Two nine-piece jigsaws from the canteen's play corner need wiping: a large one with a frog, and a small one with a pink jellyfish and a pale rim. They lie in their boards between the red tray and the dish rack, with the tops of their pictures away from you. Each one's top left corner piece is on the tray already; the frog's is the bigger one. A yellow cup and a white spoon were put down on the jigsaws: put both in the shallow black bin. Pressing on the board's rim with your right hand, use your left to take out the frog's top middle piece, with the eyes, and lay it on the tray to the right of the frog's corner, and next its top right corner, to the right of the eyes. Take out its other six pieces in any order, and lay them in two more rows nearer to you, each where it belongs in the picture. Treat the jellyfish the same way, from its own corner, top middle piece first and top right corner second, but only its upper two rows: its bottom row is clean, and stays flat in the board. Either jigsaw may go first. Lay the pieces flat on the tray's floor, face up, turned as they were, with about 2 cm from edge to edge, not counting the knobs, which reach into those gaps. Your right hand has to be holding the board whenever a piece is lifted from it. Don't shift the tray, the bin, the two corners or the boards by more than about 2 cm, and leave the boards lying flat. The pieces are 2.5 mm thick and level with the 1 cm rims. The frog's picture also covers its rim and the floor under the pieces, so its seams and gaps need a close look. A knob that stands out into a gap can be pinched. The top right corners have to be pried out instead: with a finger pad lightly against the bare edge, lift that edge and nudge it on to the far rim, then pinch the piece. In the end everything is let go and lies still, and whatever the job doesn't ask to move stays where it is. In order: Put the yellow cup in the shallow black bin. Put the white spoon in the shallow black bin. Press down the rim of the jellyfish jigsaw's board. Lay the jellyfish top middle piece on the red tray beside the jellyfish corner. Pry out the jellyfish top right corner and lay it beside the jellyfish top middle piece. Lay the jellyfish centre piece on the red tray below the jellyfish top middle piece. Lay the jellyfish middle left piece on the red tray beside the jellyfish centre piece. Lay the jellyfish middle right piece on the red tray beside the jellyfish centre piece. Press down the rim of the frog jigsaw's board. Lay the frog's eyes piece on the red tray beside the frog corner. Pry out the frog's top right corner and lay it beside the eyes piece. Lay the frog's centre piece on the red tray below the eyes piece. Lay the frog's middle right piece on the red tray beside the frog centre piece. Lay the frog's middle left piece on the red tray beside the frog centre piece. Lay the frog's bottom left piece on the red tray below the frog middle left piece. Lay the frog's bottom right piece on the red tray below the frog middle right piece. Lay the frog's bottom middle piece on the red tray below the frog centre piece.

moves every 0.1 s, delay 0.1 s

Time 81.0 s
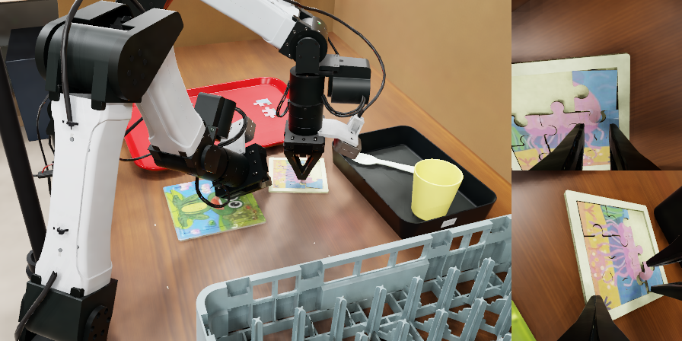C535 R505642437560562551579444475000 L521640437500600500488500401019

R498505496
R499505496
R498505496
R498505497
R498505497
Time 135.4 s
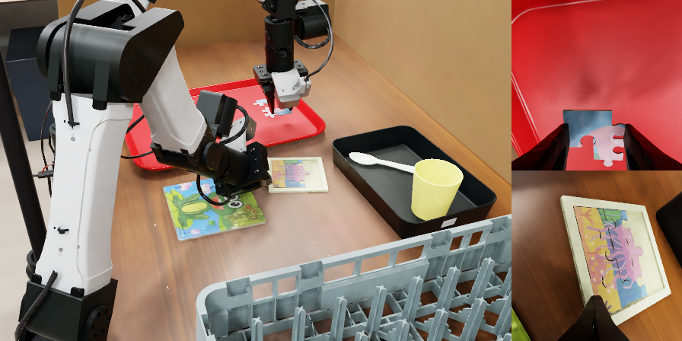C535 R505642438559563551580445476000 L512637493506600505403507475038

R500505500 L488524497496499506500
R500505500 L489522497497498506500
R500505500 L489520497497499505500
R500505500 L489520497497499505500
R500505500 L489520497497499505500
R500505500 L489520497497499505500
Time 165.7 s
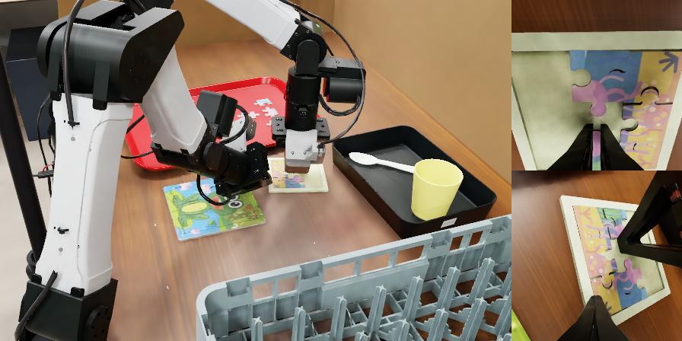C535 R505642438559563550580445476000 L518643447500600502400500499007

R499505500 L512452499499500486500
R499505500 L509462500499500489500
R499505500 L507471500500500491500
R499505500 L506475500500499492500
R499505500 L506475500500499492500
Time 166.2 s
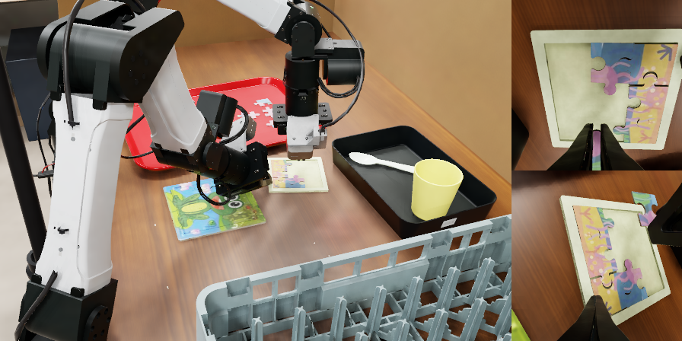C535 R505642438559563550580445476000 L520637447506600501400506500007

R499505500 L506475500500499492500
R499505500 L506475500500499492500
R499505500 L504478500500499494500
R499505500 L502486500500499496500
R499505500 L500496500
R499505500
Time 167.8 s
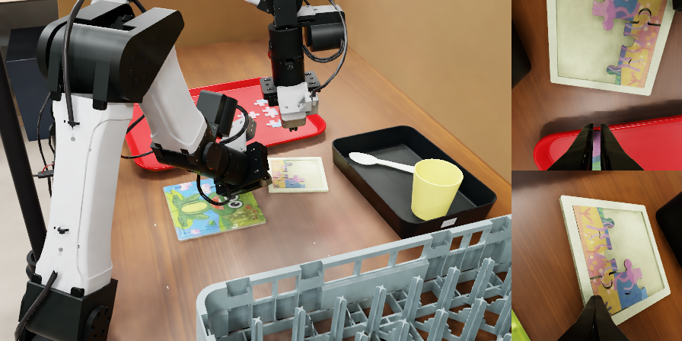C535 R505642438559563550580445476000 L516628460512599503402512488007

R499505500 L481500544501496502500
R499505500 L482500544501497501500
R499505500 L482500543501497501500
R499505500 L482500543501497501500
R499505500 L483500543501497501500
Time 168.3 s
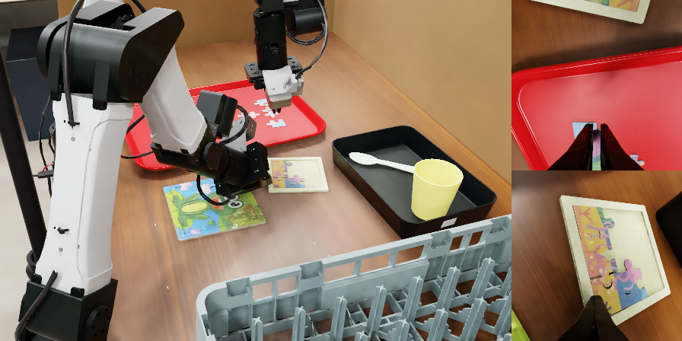C535 R505642438559563550580445476000 L508628478510599504403511478007

R499505500 L482500543501497501500
R499505500 L482500542501497501500
R499505500 L482504542500497501500
R499505500 L482508541500498501500
R499505500 L482513541500498501500
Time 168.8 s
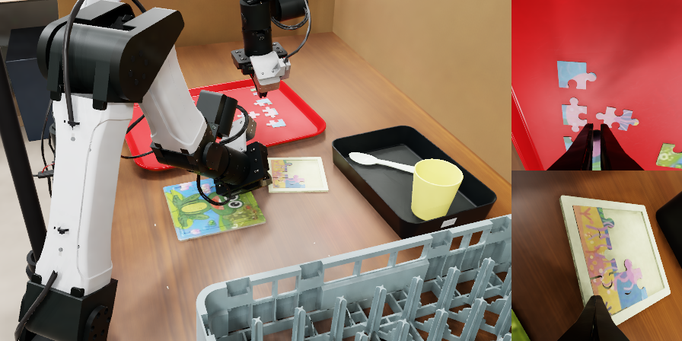C535 R505642438559563550580445476000 L502628495509599506405511470007

R499505500 L486513528
R499505500 L487519523499498503500
R499505500 L488523520499497503500
R499505500 L489524517498497504500
R499505500 L488529509496498507500
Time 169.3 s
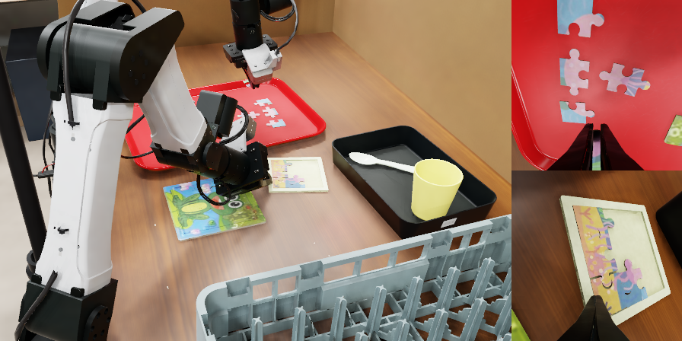C535 R505642438559563550580445476000 L498629506512599509408514464007

R499505500 L490531503495500508500
R499505500 L491531501495501508500
R499505500 L492528501496501507500
R499505500 L492525501496501506500
R499505500 L492523501496501506500
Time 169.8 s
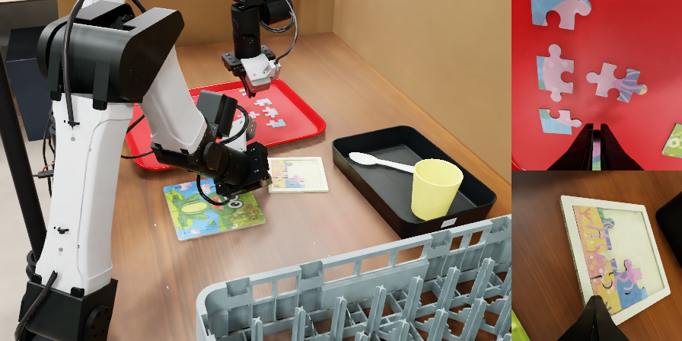C535 R505642438559563550580445476000 L496635507507600506408509463007

R499505500 L491524501496501506500
R499505500 L491523501496501506500
R499505500 L492522501496501506500
R499505500 L492521501497501506500
R499505500 L493518501497501505500
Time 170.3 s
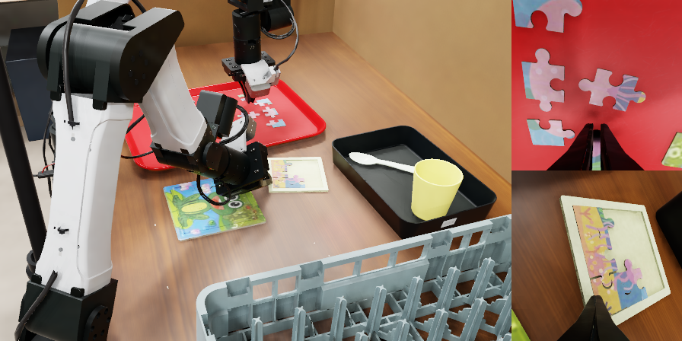C535 R505642438559563550580445476000 L495639506504600504407505462007

R499505500 L493515502497501504500
R499505500 L493515502498501504500
R499505500 L493515502498501504500
R499505500 L493515502498501504500
R499505500 L494512502498501503500
R499505500 L496507501
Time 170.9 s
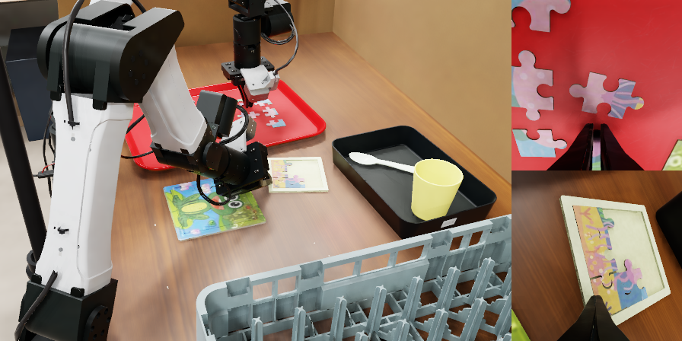C535 R505642438559563550580445476000 L494642506501600502407501463007

R499505500 L499503501
R499505500
R499505500
R499505500
R499505500
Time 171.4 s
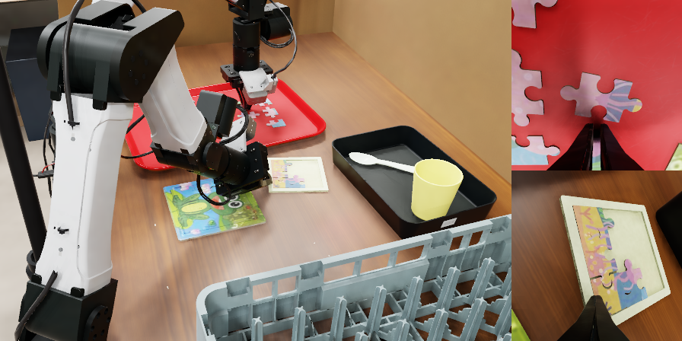C535 R505642438559563550580445476000 L493643506500600502407501463007

R499505500
R499505500 L499499501500505500500
R499505500 L498499501500511500500
R499505500 L498501500500510501500
R499505500 L498503499499507501500
R499505500 L497504499499503501500
R499505500 L497505498
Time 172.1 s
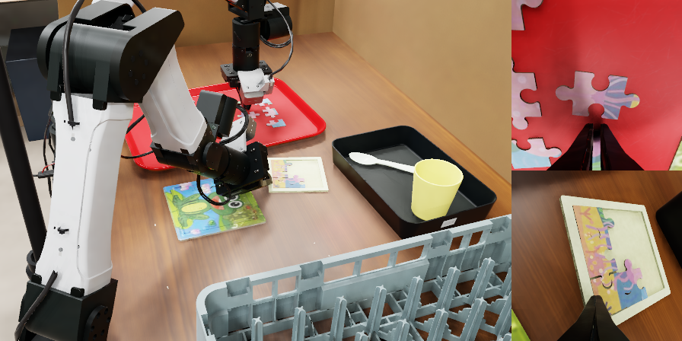C535 R505642438559563550580445476000 L493643507500600501404500472007

R499505500 L498503499499501501511
R499505500 L499502498499501501511
R499505500 L499501499499500501507
R499505500
R499505500
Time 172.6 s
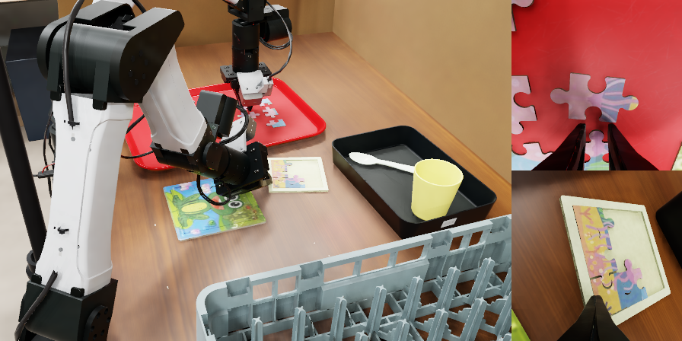C535 R505642438559563550580445476000 L493644507500600501404500472017

R499505500
R499505500 L504489502502500497500
R499505500 L507476504504500494500
R499505500 L509466506506500491500
R499505500 L511456507508500489500
R499505500 L510454506508500489500
R499505500 L508459505507500490500
R499505500 L510470490504502493500
R499505500 L513477476502505496500
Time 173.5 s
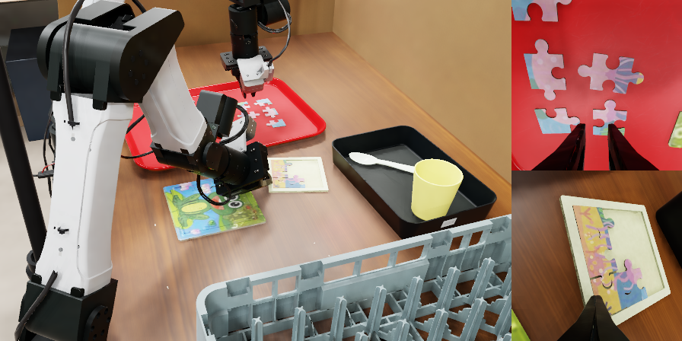C535 R505642438559563550580445476000 L495635508507600506404509472017

R499505500 L516480463502505497500
R499505500 L518482455501505497500
R499505500 L516483455501503498500
R499505500 L510483469
R499505500 L509484469501500497500
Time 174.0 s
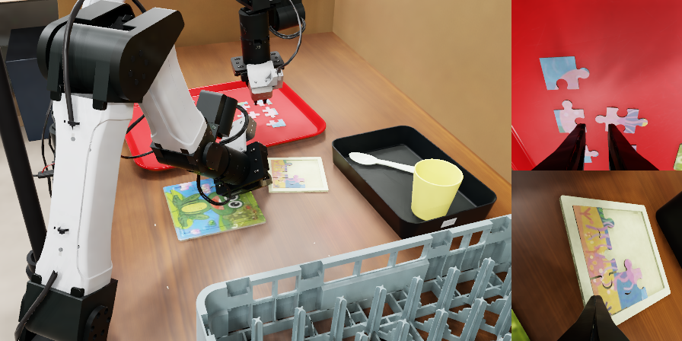C535 R505642438559563550580445476000 L502634493508600505402509482017

R499505500 L511484466501500497500
R499505500 L514484458501502497500
R499505500 L510485468
R499505500 L511485470501500497500
R499505500 L512484467501500498500
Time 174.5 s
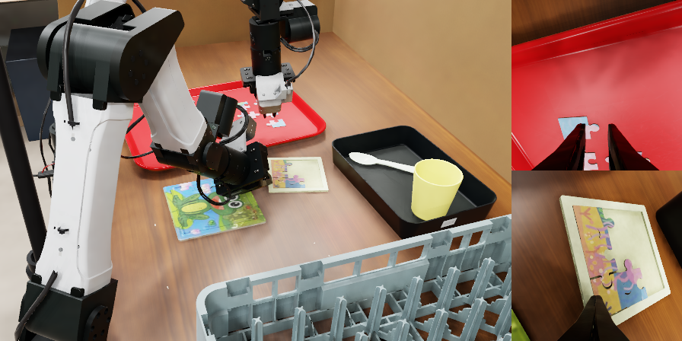C535 R505642438559563550580445476000 L506633481507600504401508486017

R499505500 L516484459500501498500
R499505500 L516485469501500496500
R499505500 L517488470500500496500
R499505500 L516491467500500498500
R499505500 L519491459500502498500
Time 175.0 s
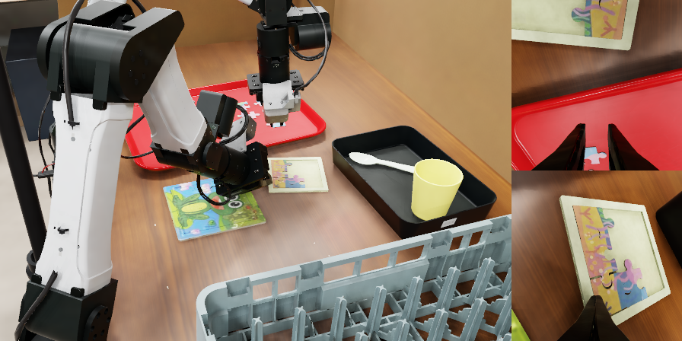C535 R505642438559563550580445476000 L509632469507600504401508491017

R499505500 L515492468
R499505500 L514496470500500498500
R499505500 L515500468499500498500
R499505500 L516502464499501499500
R499505500 L514501466
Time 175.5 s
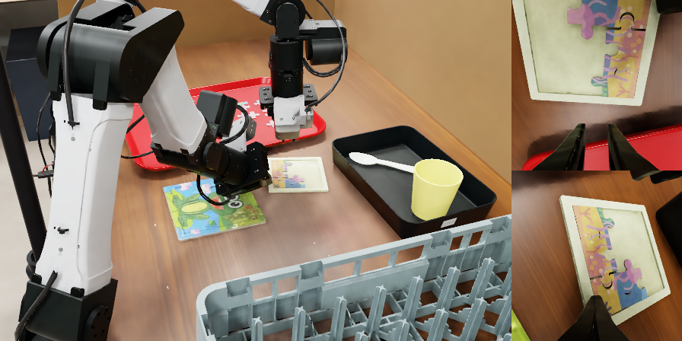C535 R505642438559563550580445476000 L515634454506600503400507496017

R499505500 L513501472499500498500
R499505500 L511501478499501498500
R499505500 L510501481
R499505500 L509500483499501498500
R499505500 L509498485
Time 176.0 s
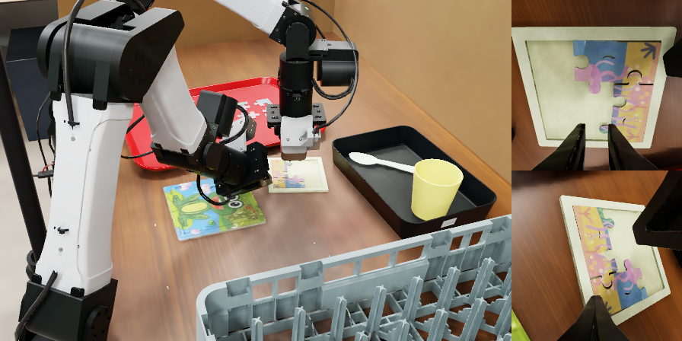C535 R505642438559563550580445476000 L517638447504600503400504499017

R499505500 L508498488498500498500
R499505500 L507499491
R499505500 L505500492499500499500
R499505500 L504501492
R499505500 L504500492499500500500
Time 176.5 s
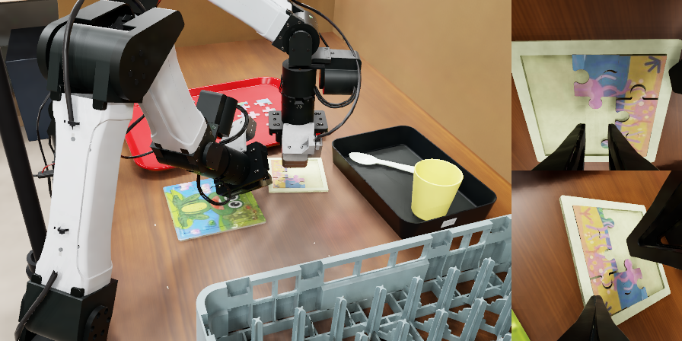C535 R505642438559563550580445476000 L517640446503600503400503500017

R499505500 L504497492
R499505500 L505495492
R499505500 L506493492498499497500
R499505500 L506492492498500497500
R499505500 L505492492498500497500
R499505500 L505492492498499497500
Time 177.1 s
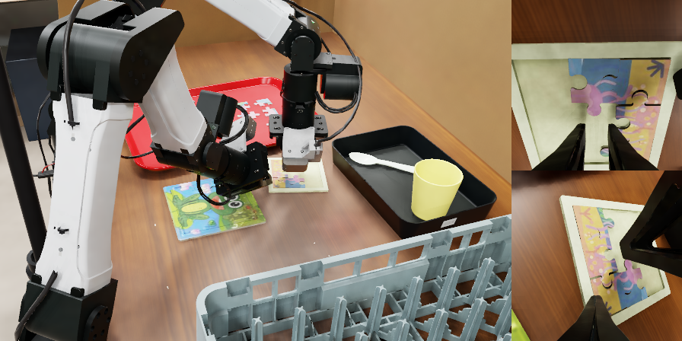C535 R505642438559563550580445476000 L517641445502600503400502500017

R499505500 L503494494
R499505500 L503494497
R499505500 L502494499
R499505500 L503494500
R499505500 L502495500
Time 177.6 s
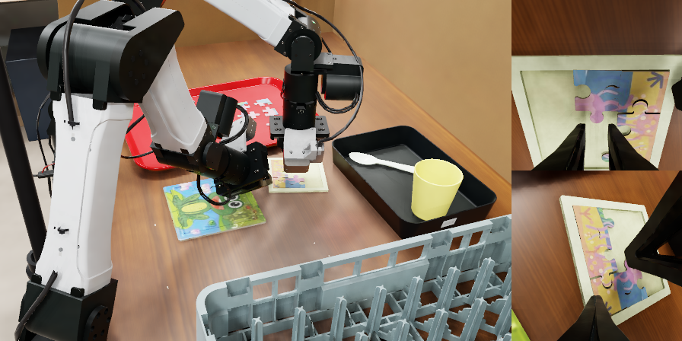C535 R505642438559563550580445476000 L517641444502600501400502499017

R499505500 L502495500
R499505500 L501496500
R499505500 L502496500
R499505500 L501496501
R499505500 L501498501
R499505500
R499505500
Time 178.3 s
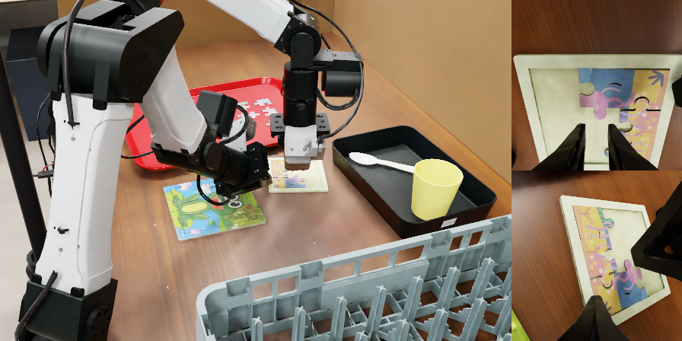C535 R505642438559563550580445476000 L518640444503600501400503499017

R499505500
R499505500 L500501500
R499505500 L501502501
R499505500 L500504501501500501500
R499505500 L499507500501500502500
R499505500 L498510501501500503500
R499505500 L497512501501500504500
R499505500 L496515501501500504500
R499505500 L495519501501500505500
R499505500 L493521501501500506500
R499505500 L493521501501500506500
R499505500 L493521501501500506500
R499505500 L494520501501500506500
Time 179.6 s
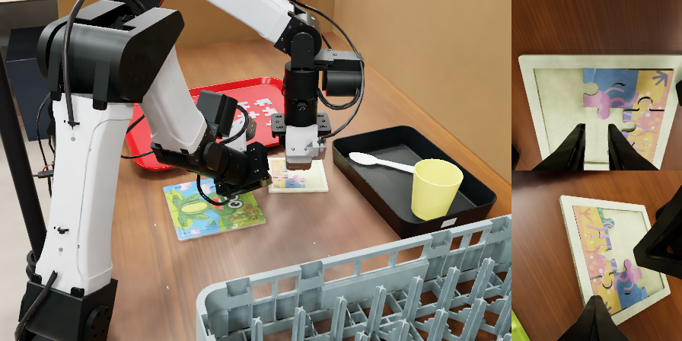C535 R505642438559563550580445476000 L519640444504600501400504499017

R499505500 L494519501501500506500
R499505500 L495515501501500505500
R499505500 L497506501
R499505500 L499503501
R499505500 L499503501
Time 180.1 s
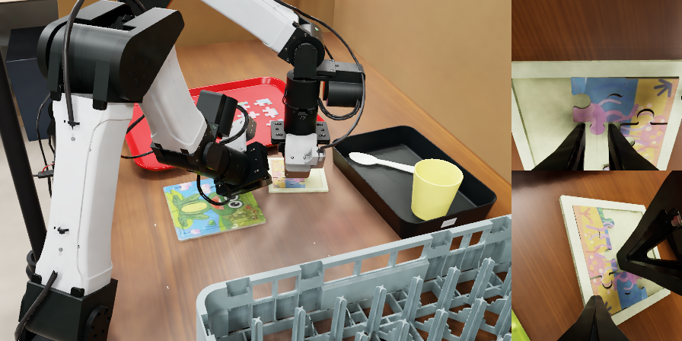C535 R505642438559563550580445476000 L518644444500600501400500499017

R499505500 L499503501
R499505500 L498503501
R499505500 L498503500
R499505500 L498503501
R499505500 L498503501
R499505500 L498502501
R499505500 L498502501501500500489
R499505500 L498502501501500500489
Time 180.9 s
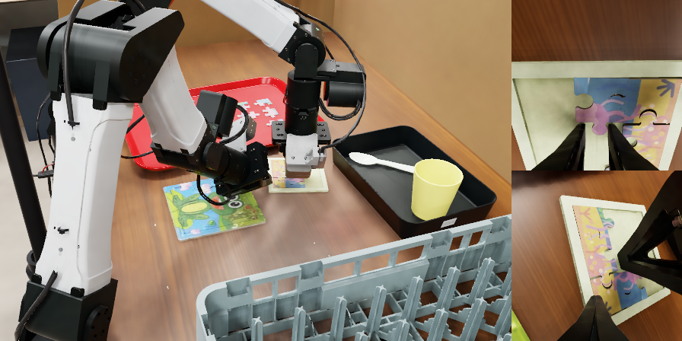C535 R505642438559563550580445476000 L518644444500600501400500499014

R499505500 L499502500
R499505500 L500502501
R499505500 L499502501
R499505500 L499502500
R499505500 L503490500500500497500
R499505500 L506477499499500493500
R499505500 L509467499499500490500
R499505500 L511458499499500488500
R499505500 L509453499499500488500
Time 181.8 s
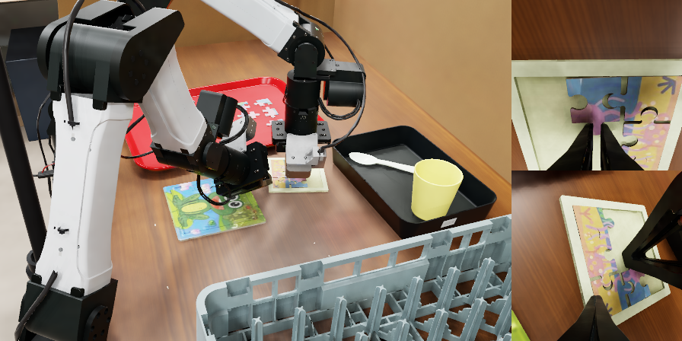C535 R505642438559563550580445476000 L518643444501600502400501499007

R499505500 L509453499499500488500
R499505500 L506462499499501491500
R499505500 L504470498499501493500
R499505500 L503475498499501494500
R499505500 L503475498499501494500
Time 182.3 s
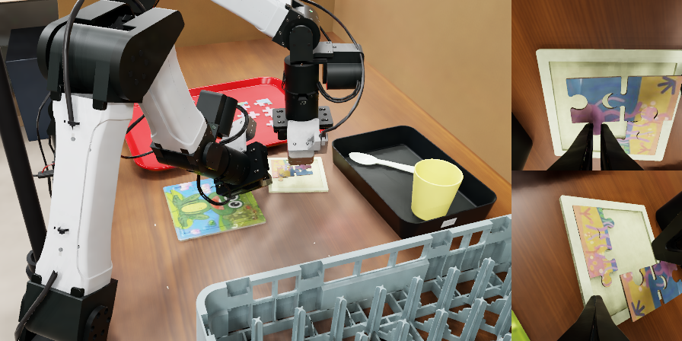C535 R505642438559563550580445476000 L520637444507600502400507499007

R499505500 L503475498499501494500
R499505500 L503475498499501494500
R499505500 L502478498499501495500
R499505500 L500486499499500497500
R499505500 L499495499
R499505500
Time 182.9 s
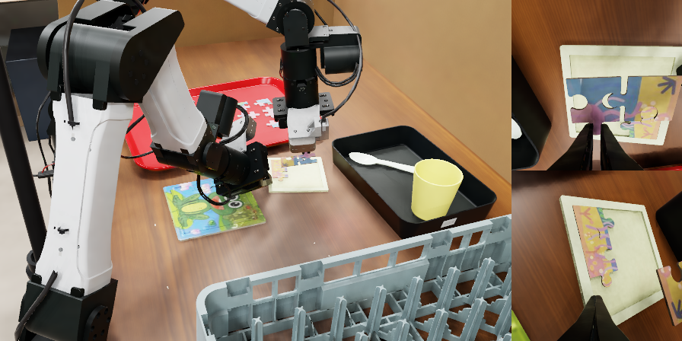C535 R505642438559563550580445476000 L521630444514599501401514499007

R499505500 L498501499
R499505500
R499505500
R499505500 L499503499
R499505500 L499506500500501500500
R499504500 L498509500500501499500
R499505500 L500510500
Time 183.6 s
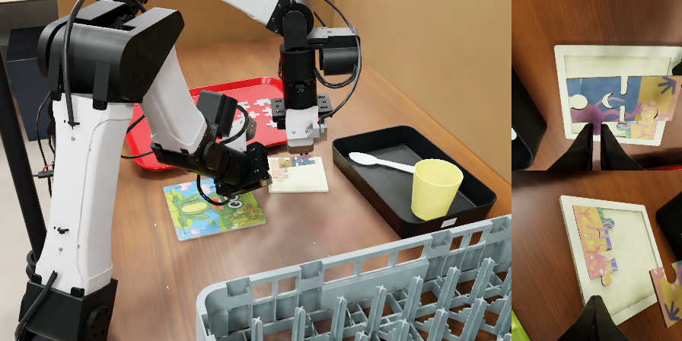C535 R505642438559563550580445476000 L520633444512599501401512499007

R499505500 L500509500500501497500
R499505500 L501507500500501497500
R499505500 L500508500500501497500
R499505500 L501507500500501497500
R499505500 L501504501
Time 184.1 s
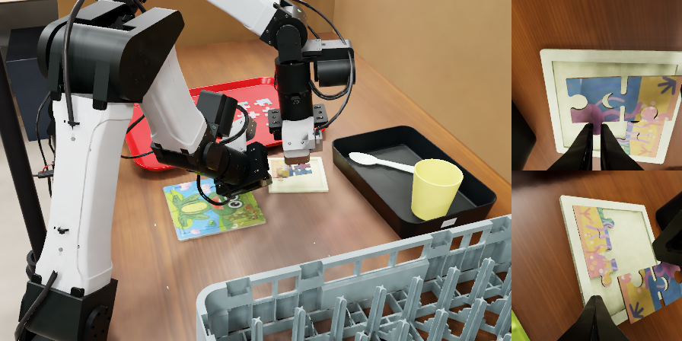C535 R505642438559563550580445476000 L519637444514599501401514499007

R499505500 L502503501
R499505500 L503503501501501497500
R499505500 L502504501501501497500
R499505500 L501504501501501497500
R499505500 L502502501501501497500
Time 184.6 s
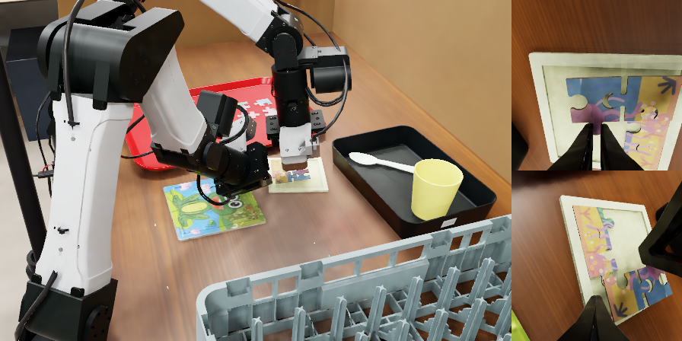C535 R505642438559563550580445476000 L519640444516599501401516499007

R499505500 L503501501
R499505500 L503499501
R499505500 L503499501
R499505500 L503498502
R499505500 L503498502
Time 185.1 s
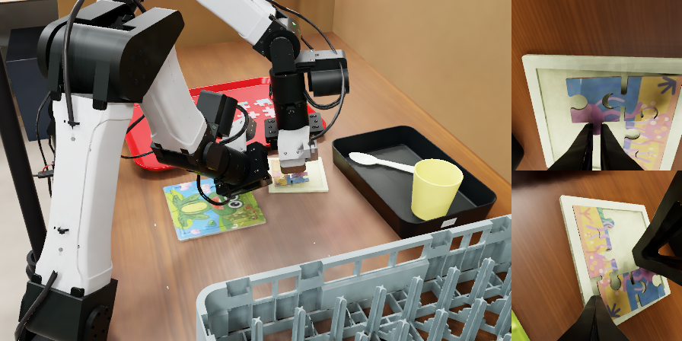C535 R505642438559563550580445476000 L518641444516599501401517499007

R499505500 L504498502
R499505500 L504498501
R499505500 L503498502
R499505500 L502498502
R499505500 L501498501
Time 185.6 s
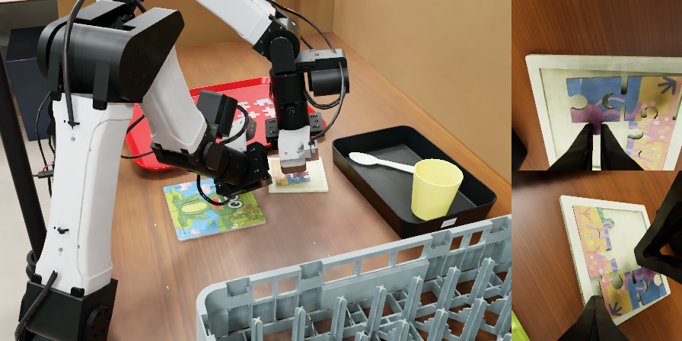C535 R505642438559563550580445476000 L519641444518598501402518500007

R499505500
R499505500
R499505500
R499505500
R499505500 L500502500
R499505500 L500503501
R499505500 L498504501
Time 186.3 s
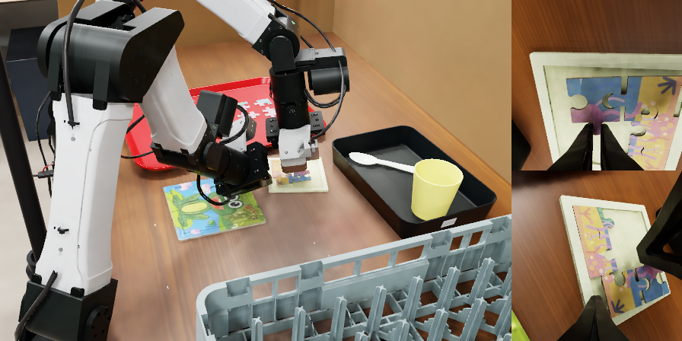C535 R505642438559563550580445476000 L520641444519598502402519500007

R499505500 L497505501500500502500
R499505500 L497504501
R499505500 L498504501
R499505500 L498504501
R499505500 L498504501
R499505500 L498504501
R499505500 L498504501
R499505500 L498504501
R499505500 L498504501
R499505500 L498504501
R499505500 L499503501
R499505500 L499503500
R499505500 L500503500
R499505500 L500503500
R499505500 L500503500
R499505500 L500503500
R499505500 L500502500
R499505500
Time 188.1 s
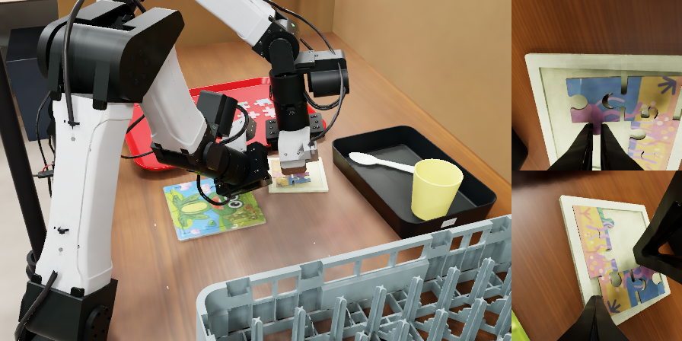C535 R505642438559563550580445476000 L519642444518598502402518500007

R499505500
R499505500
R499505500 L500500499
R499505500
R499505500 L498500500
R499505500 L497500500
R499505500 L496501500
R499505500 L495501500
R499505500 L494501500
R499505500 L494501500
R499505500 L495501500
R499505500 L495500500
R499505500 L495500500
R499505500 L497499500
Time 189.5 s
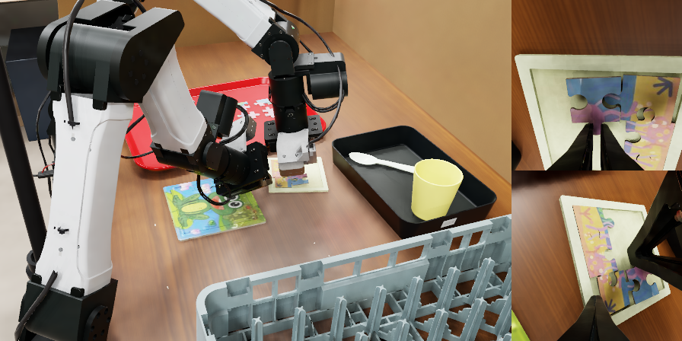C535 R505642438559563550580445476000 L518643444517599502401517500007

R499505500 L500496500
R499505500 L502495499
R499505500 L502495499
R499505500 L502495500
R499505500 L502495500
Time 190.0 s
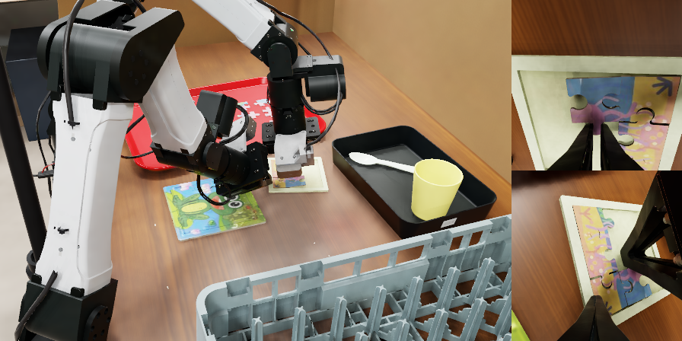C535 R505642438559563550580445476000 L517643444516599502401516500007

R499505500 L502496500
R499505500 L501498500
R499505500
R499505500
R499505500 L503490499500500498500
R499505500 L506481499500500495500
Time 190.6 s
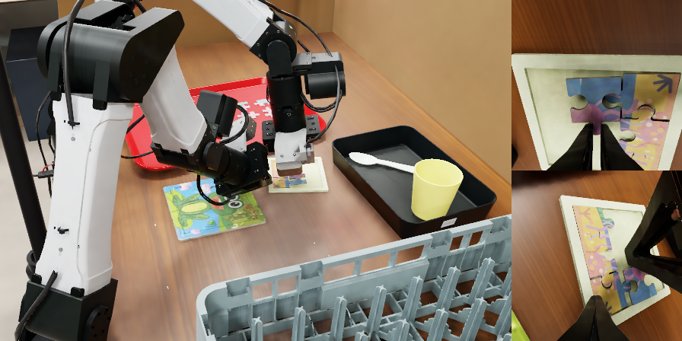C535 R505642438559563550580445476000 L518642444517598502402517500007

R499505500 L507474499499500493500
R499505500 L507473500499500493500
R499504500 L505478500500500494500
R499505500 L504483499500500496500
R499505500 L502491500
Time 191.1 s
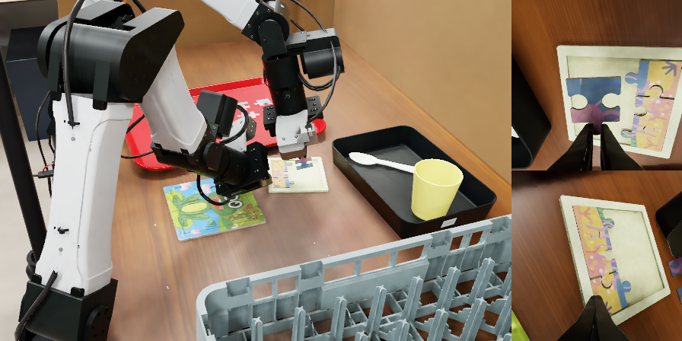C535 R505642438559563550580445476000 L520633444526596501403526500007

R499505500 L501496500
R499505500
R499505500
R499505500
R499505500
R499505500
R499505500 L502498500
R499505500 L502498500
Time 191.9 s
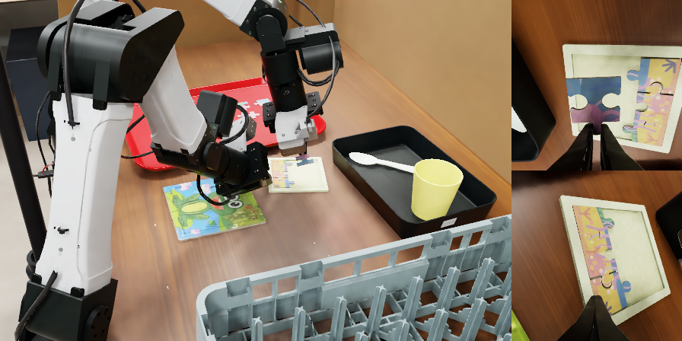C535 R505642438559563550580445476000 L520632444527596501404527500007

R499505500 L503498500
R499505500 L503499500
R499505500
R499505500
R499505500
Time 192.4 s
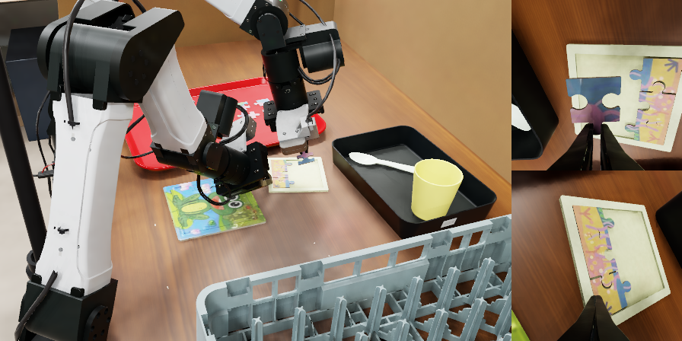C535 R505642438559563550580445476000 L520631444527596501404527500007

R499505500
R499505500 L495498513500498501500
R499505500 L490494526501496503500
R499505500 L485493537501495503500
R499505500 L485491543501495502500
R499505500 L483492544501496501500
R499505500 L484498528500498503500
R499505500 L481503528500499504500
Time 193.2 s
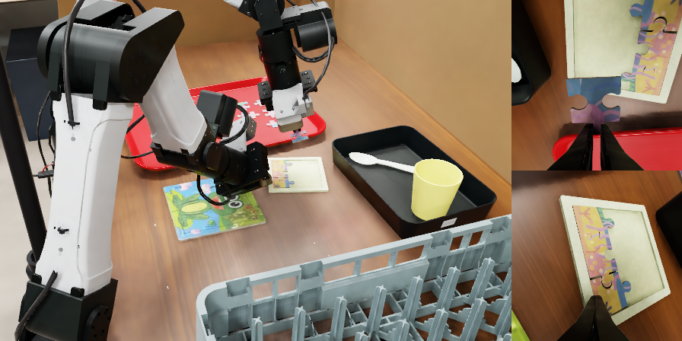C535 R505642438559563550580445476000 L517627460525597505404526492007

R499505500 L479506531499498505500
R499505500 L477505538499498504500
R500499502501500500500 L476504541499497504500
R500493503502500500500 L475504538499498504500
R500488504503499500500 L476505536498499505500
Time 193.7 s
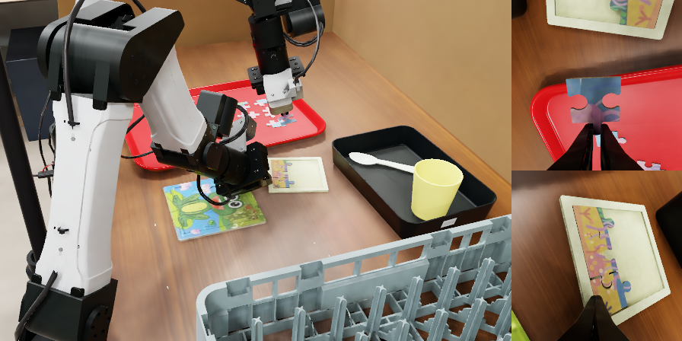C535 R505642438559563550580445476000 L512627476522597508404523487007

R501483505504499499500 L476507536498499505500
R502478506505500498500 L477508536498499504500
R502474506506500498500 L479509537498498504500
R502475506506500498500 L484509522497500503500
R496474502507498498500 L487511518497499504500
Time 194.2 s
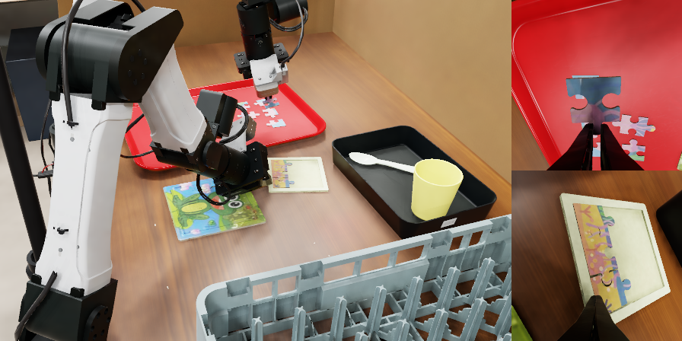C535 R505642437559564550580445476000 L504627492517598511404519481007

R489472496507497498500 L488513518497498504500
R480471489508495498500 L489522512496498506500
R474468488509494498500 L490531506495499508500
R469468487509494498500 L491537498493500510500
R466471488509493498500 L491538496493500510500
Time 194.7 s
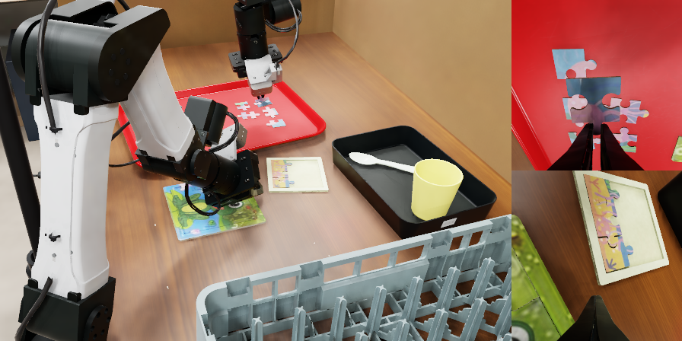C535 R498640428557565551581445479000 L501633496511599509403513479007

R467473488510494498500 L491533496494500509500
R468476486510494498500 L492528497494500507500
R467477486510495498500 L493521497495500505500
R467477485510495499500 L494517498496500504500
R469478485510496499500 L495513498496500503500
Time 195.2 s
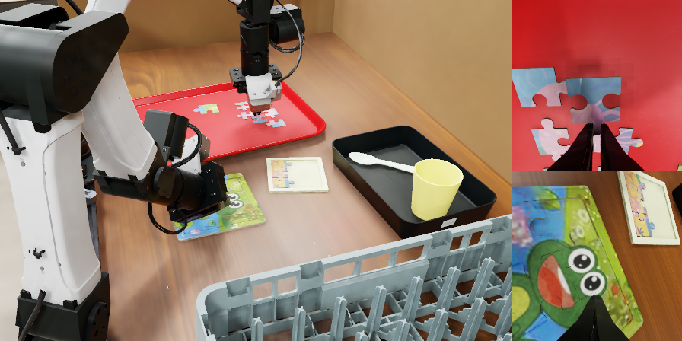C535 R483639417551564557583446487000 L499640495504600505402505479007

R473479486510497498500 L495512498496500503500
R482480493510499498500 L495512498497500503500
R485482495509500498500 L496511498497500503500
R487483497509500498500 L495511498497500503500
R487484497509500499500 L496509499497500502500
